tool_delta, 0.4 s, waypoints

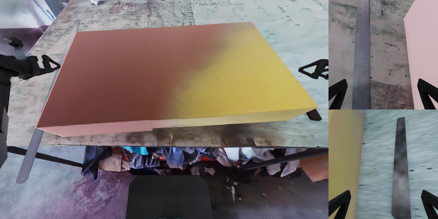R 598 395 409, -22 66 72, 97 25 6, 99. L -521 415 457, 11 71 70, 97 -23 8, 99. Base. Camera 503, -1 86 50, 100 1 0

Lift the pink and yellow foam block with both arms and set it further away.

R551483512512500512501 L507519457486504489501 B500500501
